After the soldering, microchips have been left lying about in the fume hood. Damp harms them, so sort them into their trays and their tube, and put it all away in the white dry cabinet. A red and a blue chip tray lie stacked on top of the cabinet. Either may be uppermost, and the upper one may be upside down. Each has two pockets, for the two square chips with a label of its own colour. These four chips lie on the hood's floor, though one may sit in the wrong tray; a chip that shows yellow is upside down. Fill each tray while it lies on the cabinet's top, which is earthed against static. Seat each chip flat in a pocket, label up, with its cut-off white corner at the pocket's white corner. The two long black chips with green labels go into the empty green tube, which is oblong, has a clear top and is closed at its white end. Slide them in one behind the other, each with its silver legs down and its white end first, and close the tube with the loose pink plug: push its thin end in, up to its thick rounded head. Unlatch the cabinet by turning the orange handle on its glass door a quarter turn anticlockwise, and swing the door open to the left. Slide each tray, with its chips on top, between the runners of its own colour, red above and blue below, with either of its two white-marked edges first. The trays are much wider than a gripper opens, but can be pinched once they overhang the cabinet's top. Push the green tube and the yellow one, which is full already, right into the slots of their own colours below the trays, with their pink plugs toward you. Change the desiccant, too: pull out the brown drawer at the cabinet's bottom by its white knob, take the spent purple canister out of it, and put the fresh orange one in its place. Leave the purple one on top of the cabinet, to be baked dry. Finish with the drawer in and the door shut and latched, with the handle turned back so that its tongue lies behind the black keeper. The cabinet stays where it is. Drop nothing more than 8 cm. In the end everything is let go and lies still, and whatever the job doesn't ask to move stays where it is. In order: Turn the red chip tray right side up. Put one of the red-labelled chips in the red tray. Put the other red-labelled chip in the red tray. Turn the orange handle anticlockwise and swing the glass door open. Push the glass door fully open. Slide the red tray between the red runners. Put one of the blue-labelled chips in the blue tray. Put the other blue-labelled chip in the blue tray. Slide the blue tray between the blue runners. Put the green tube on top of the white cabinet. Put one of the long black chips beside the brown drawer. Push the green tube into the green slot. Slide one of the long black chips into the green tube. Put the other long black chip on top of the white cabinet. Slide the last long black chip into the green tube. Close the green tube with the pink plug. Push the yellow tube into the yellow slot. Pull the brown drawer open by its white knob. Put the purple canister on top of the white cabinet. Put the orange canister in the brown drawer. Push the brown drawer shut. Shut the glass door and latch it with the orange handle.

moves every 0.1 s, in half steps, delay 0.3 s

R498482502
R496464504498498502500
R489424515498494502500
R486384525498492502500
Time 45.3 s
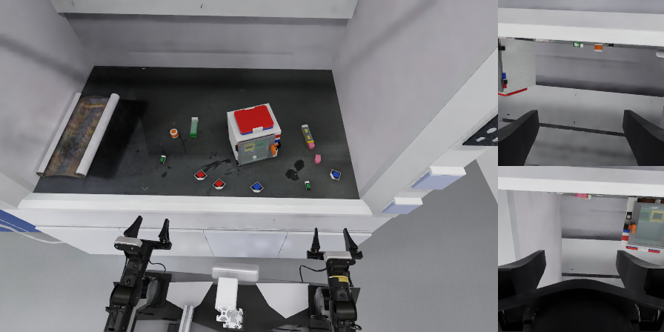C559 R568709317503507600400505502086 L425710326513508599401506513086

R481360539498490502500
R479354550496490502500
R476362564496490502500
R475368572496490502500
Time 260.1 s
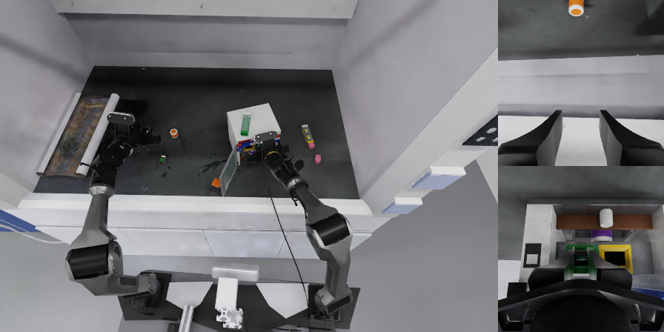C559 R514715401477562575404500471017 L416677397515541590401500516037

hold
hold
hold
R504500494
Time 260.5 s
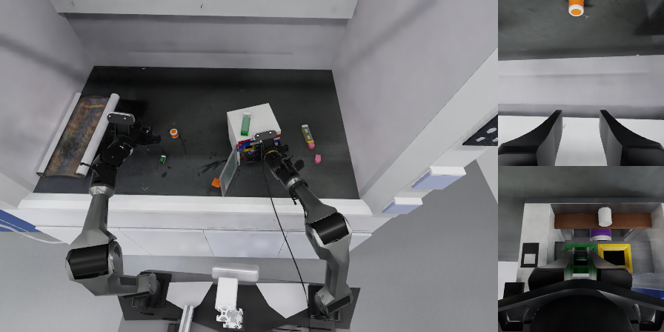C559 R514715401477562575404499471017 L416677397515541590401500516037

R505500486
R510500469
R515500453
R514506437494500500490
R511506429492498501490
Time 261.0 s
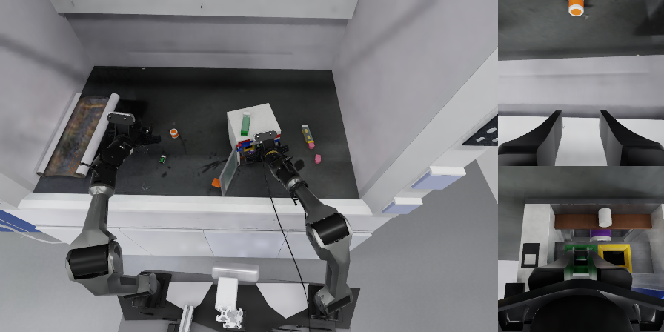C559 R514715400476561575404500471017 L416677397515541590401500516037

R501502432492492505490
R494504434493488509490
R491502457494490506490
R494504472499492510490
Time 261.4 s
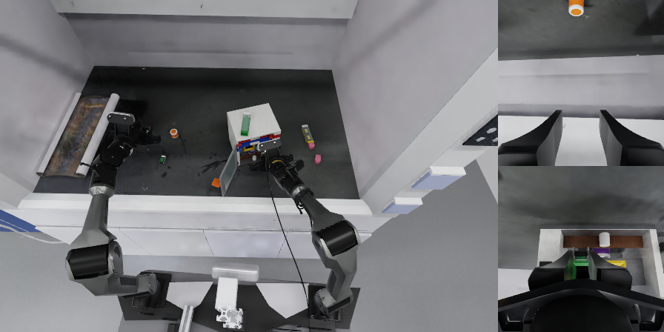C559 R519718389478566571404499471017 L416677397515541590401500516037

R497504482501494512490
R503506486505496512490
R507506491509498511490
R514504495513504507490
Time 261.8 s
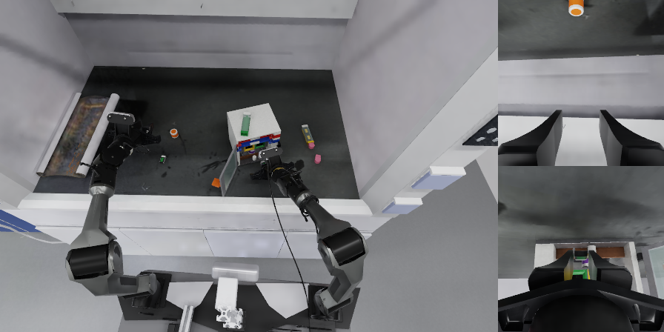C559 R518720382471568567406494466017 L416677397515541590401500516037

R516504497514506503490
R512500497510508501490
R510502497510506499490
R506504496508506497490
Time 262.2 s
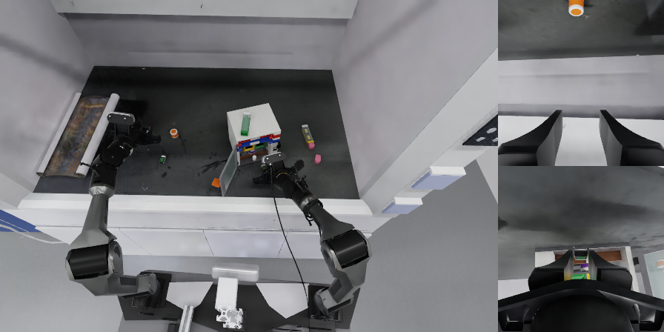C559 R520723380468564570407492465017 L416677397515541590401500516037

R504508494508506495490
R502506494506504496490
R500506496506506494490
R500506496506506494490
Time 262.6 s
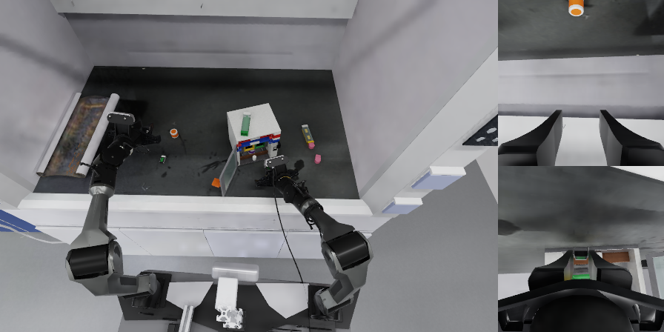C559 R522724380471561574406495468017 L416677397515541590401500516037

R498504496504504494490
R498504496
R494502496
R492504495
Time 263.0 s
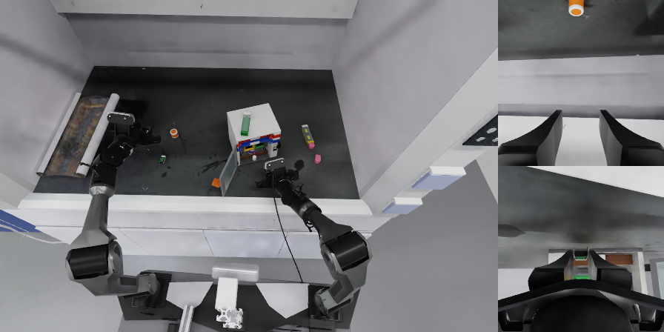C559 R523725380476559577404499470017 L416677397515541590401500516037

R490504495
R488504495
R490502495
R492502497
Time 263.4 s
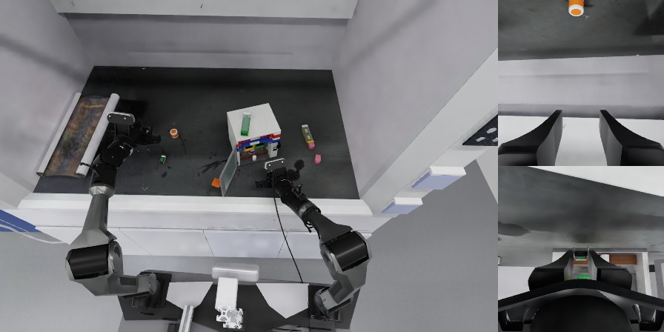C559 R523725380477559578404500472017 L416677397515541590401500516037

R494502496
R496502498
hold
hold
